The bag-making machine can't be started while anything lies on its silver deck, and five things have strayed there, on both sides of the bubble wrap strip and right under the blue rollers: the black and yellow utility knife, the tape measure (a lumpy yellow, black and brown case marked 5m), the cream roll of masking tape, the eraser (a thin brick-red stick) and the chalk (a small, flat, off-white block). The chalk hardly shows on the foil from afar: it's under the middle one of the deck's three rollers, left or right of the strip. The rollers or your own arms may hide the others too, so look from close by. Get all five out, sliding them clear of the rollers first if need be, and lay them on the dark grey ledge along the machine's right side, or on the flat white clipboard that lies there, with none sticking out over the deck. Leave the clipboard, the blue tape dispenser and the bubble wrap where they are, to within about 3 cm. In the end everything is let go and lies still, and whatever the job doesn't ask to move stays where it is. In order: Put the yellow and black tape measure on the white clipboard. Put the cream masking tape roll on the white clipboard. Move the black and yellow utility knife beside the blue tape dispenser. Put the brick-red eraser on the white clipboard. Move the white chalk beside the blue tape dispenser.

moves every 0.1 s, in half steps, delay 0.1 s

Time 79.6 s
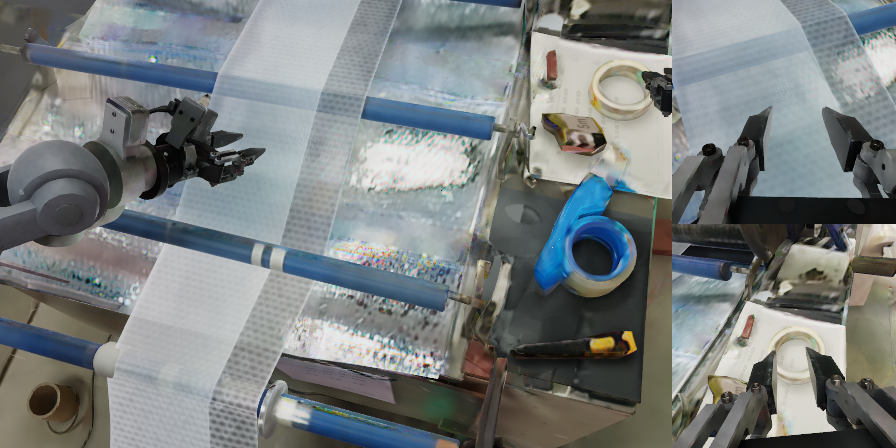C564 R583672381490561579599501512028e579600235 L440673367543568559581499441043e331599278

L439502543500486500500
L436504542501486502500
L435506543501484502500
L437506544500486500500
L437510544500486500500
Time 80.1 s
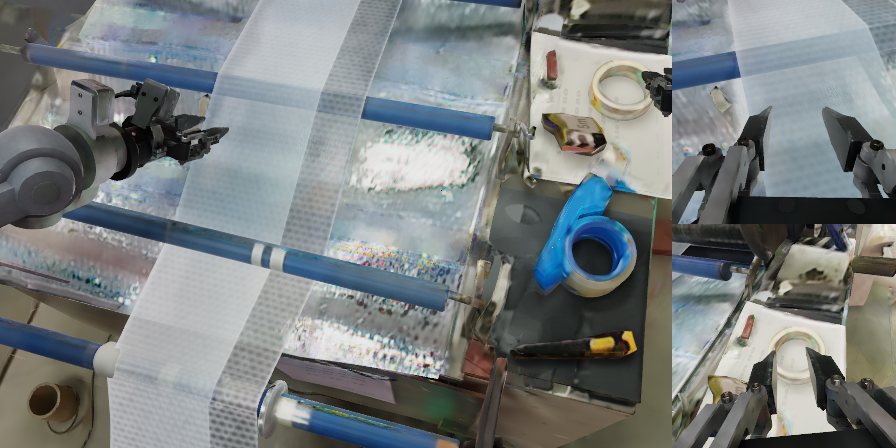C564 R583672381490561579599501512028e579600235 L425674377536568564587500451043e329600275

L435514543500484500500
L438518541500486500500
L439522543500486500500
L448532544500486500500
L454542544500486500500
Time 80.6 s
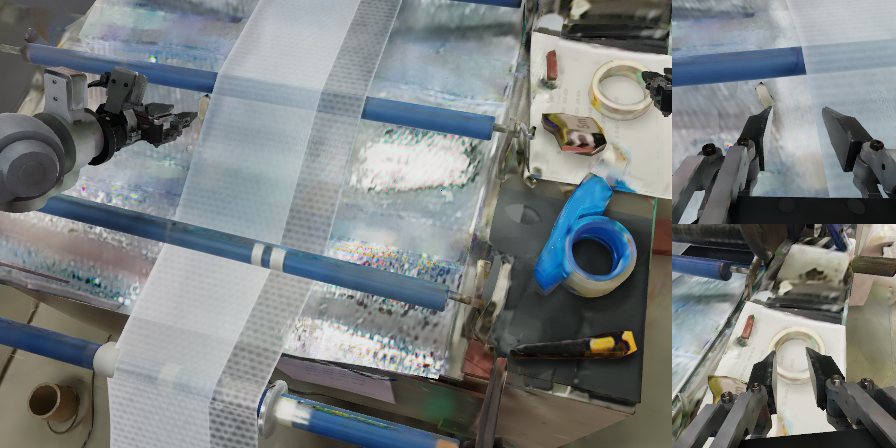C564 R583672381490561579599501512028e579600235 L410679387528568568593500463043e328602275

L468550541500488500500
L474554541498490501500
L485534524498494501500
L491528527500494500500
L496530531
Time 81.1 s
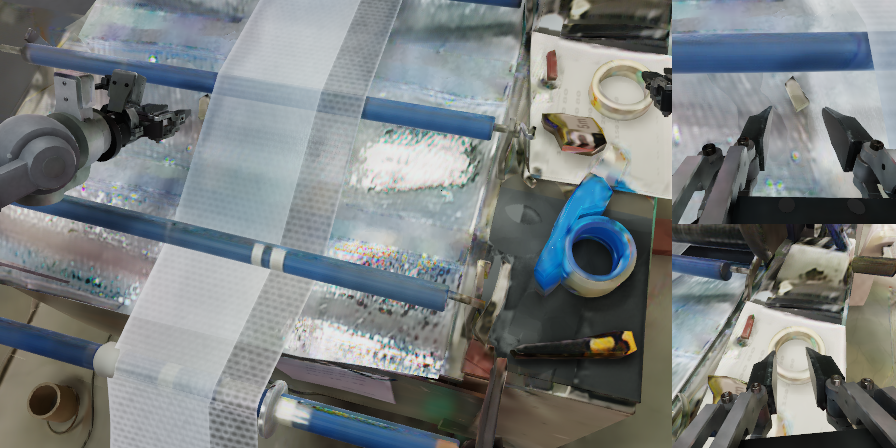C564 R583672381490561579599501512028e579600235 L405689395523568570595499470043e332605279

L498534530
L494518519
L500512517501498502500
L507512519
L509514518
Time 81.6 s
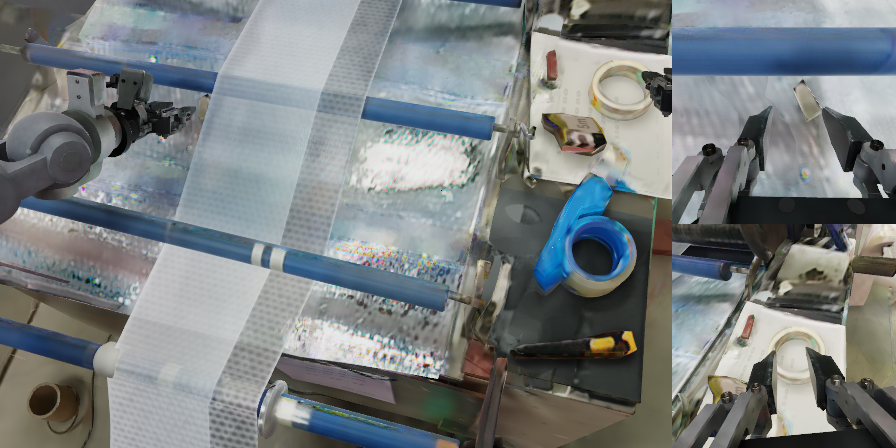C564 R583672381490561579599501512028e579600235 L405695400522568570596500470043e335607283

L504512516
L504510516
L505508515
L505508513e507514508
L505508513e506514506
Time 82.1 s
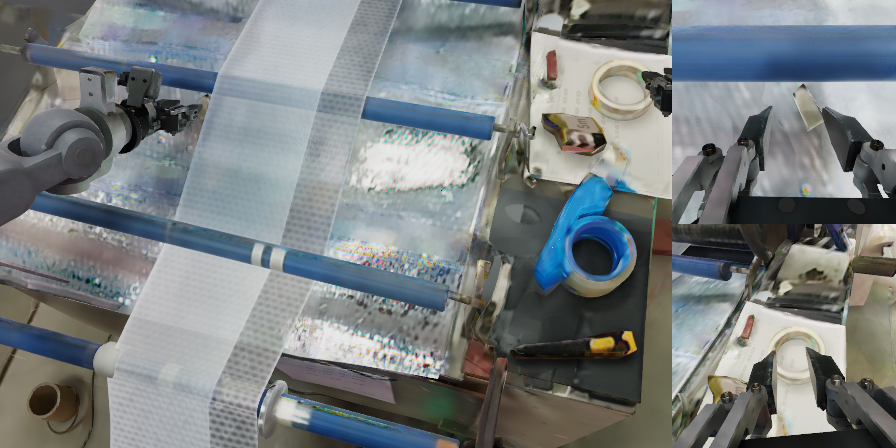C564 R583672381490561579599501512028e579600235 L406698403521568570596500471043e338609286

L505504509
L505498507
L504494505
L503496503
L503496503
L505496502
L503496503
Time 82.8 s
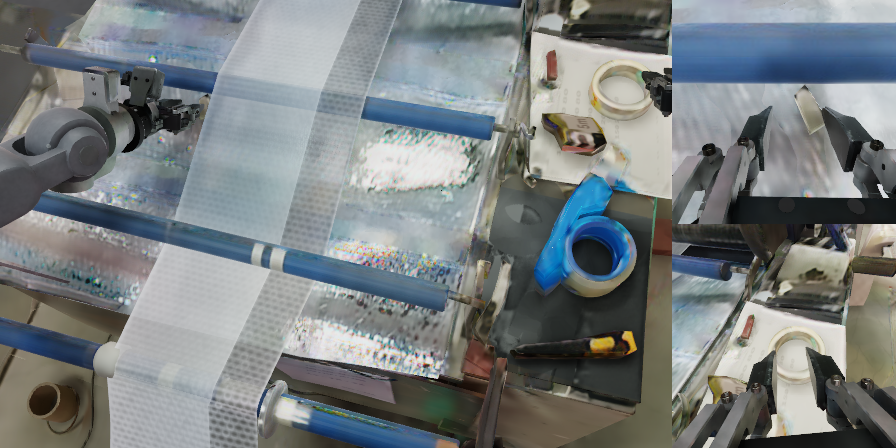C564 R583672381490561579599501512028e579600235 L406699404521568570596500471043e339610287

hold
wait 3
L507506508502500499505
L512514515
L511520513
L503514509
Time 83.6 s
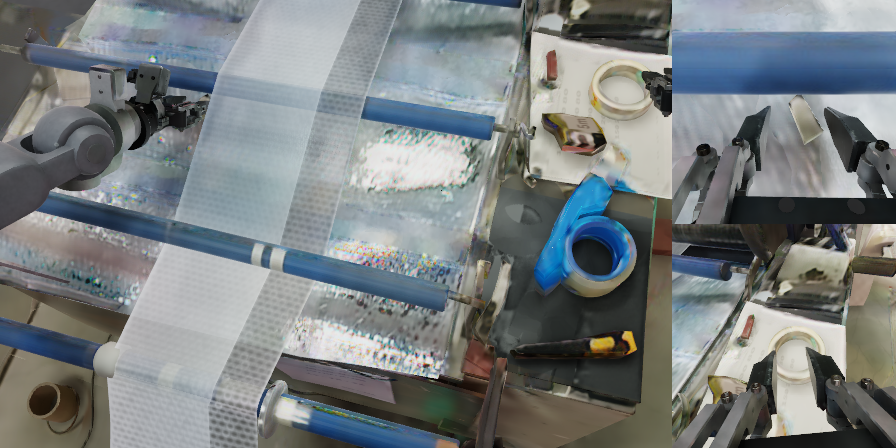C564 R583672381490561579599501512028e579600235 L409700406522568570596500470048e341611288

L501512508
L503512508
L505514507
L505514509
L505512507
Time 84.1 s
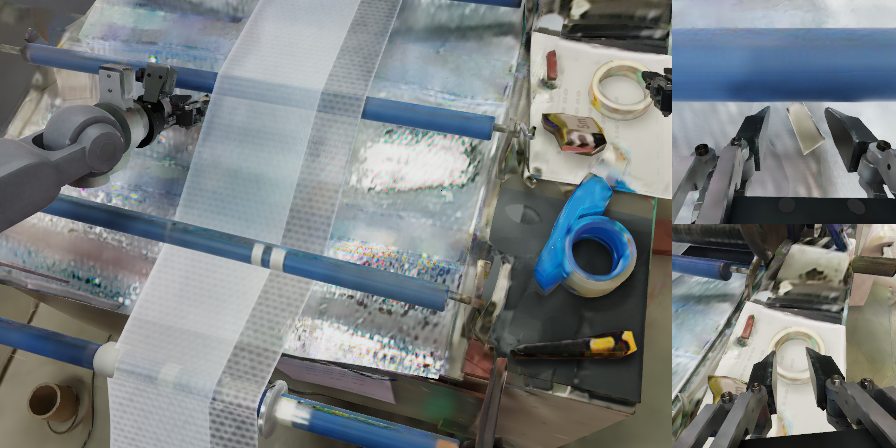C564 R583672381490561579599501512028e579600235 L410702409522568571596500471048e344613290

L501508502500498500460
L498504501500498500460
L499504498498500501462
L499504498498500501481
L499504498500500500482
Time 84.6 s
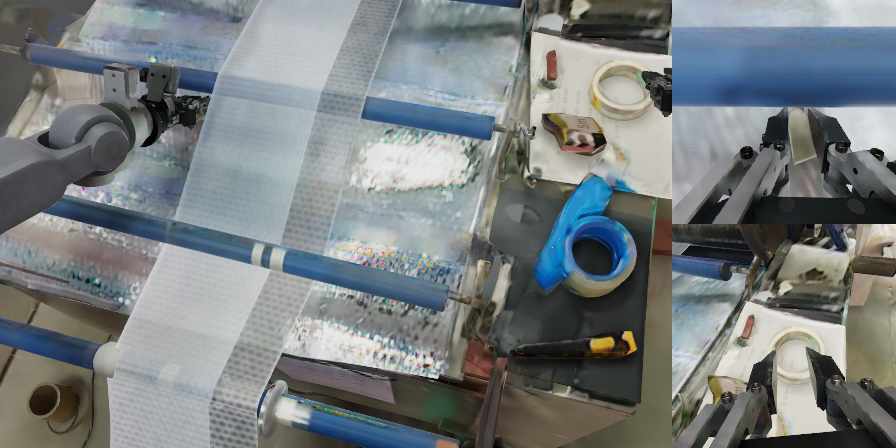C564 R583672381490561579599501512028e579600235 L410703409521568571596500471018e344613291

L499504498500500500482
L499504498500500500482
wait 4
L494488483
L491476469500502500490
L488462455500506500490
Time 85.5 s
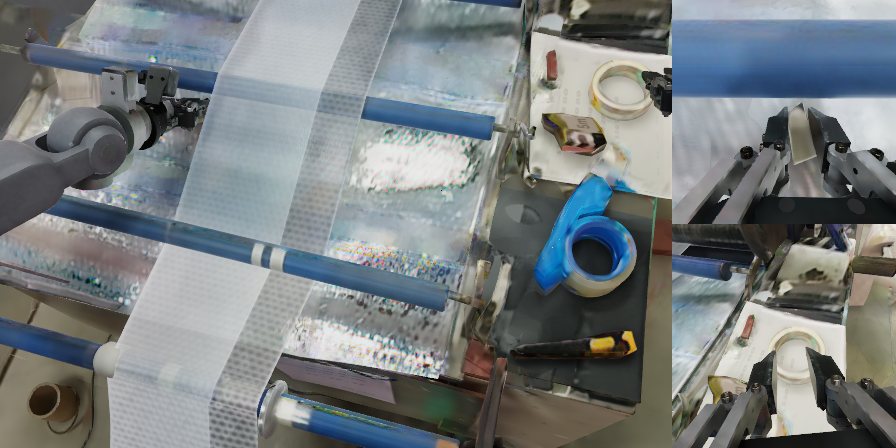C564 R583672381490561579599501512028e579600235 L409702406521568570596500471018e341612288

L492454448502508499490
L498442448501510497490
L509434448501514497490
L523416458504514499490
L533412462504514499490
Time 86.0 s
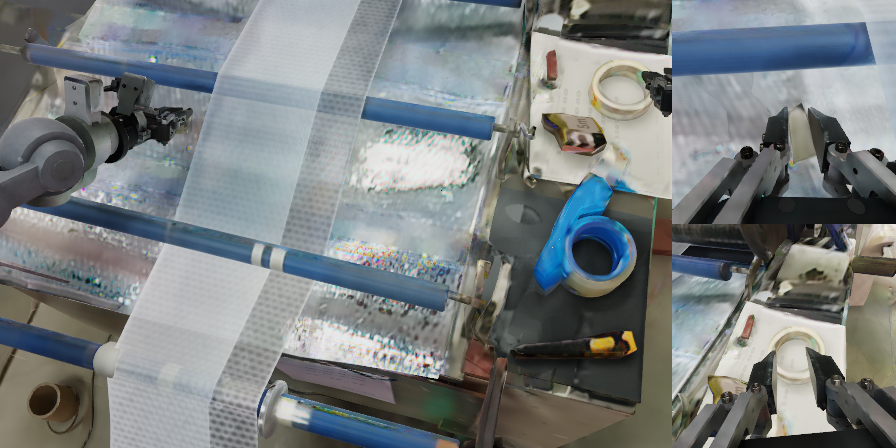C564 R583672381490561579599501512028e579600235 L408689393528568568593500462018e331607279

L547422470503514497490e484490480
L551434475503512497490e492494490
L561456476501512497490
L566470476502512499490
L569478479502512499490
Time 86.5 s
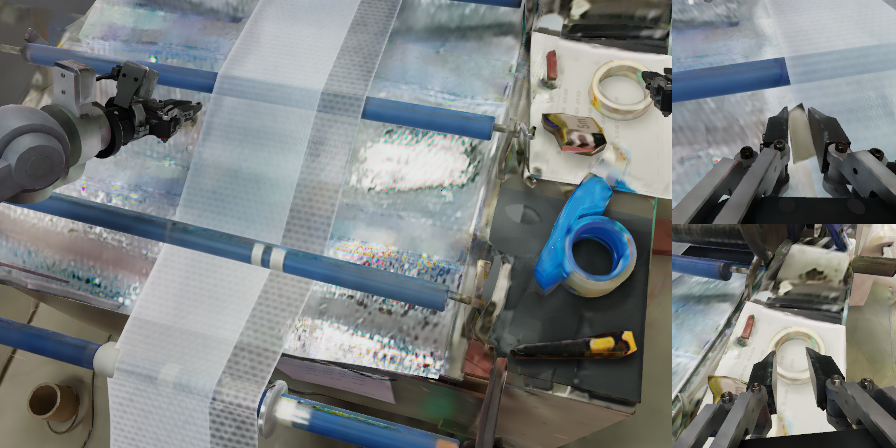C564 R583672381490561579599501512028e579600235 L421676386536567565588500452018e330604277

L570484477502510499490
L569488479502510499490
L575492477502512499490
L571494479502510499490
L571496479500510500490
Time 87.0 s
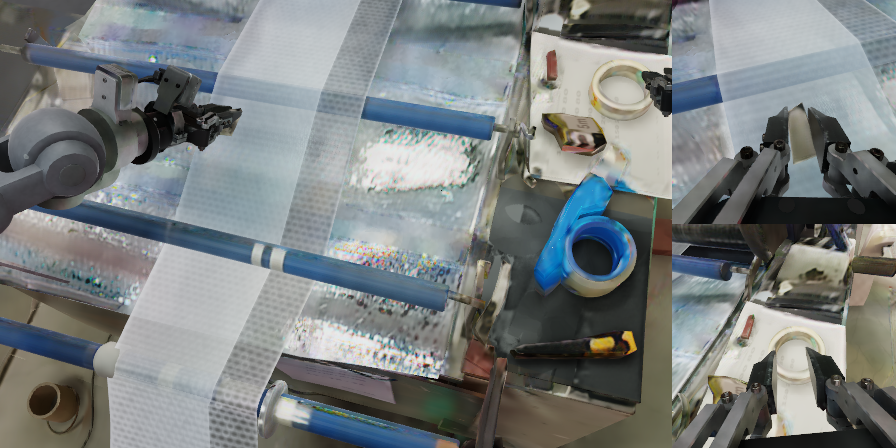C564 R583672381490561579599501512028e579600235 L440675379542567561582500443018e336603283

L571496479499510498490
L571498479502510499490
L569500479502510499490
L572498476500512500490
L569496479500510500490
